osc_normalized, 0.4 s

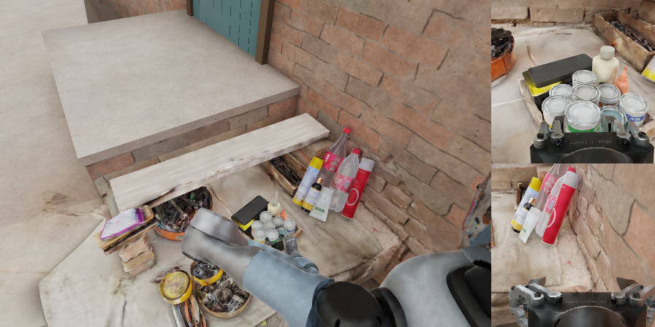R 303 -334 232, 79 21 -58, 26 -97 0, 104. L 472 224 92, 80 14 -58, 19 -98 2, 51. Camera -143 393 1099, 72 -7 -69, -8 -100 1

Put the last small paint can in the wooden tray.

[0.000, 0.000, 0.000, 0.000, 0.000, 0.000, -1.00, -0.009, -0.002, -0.072, 0.000, 0.000, 0.000, 0.28]
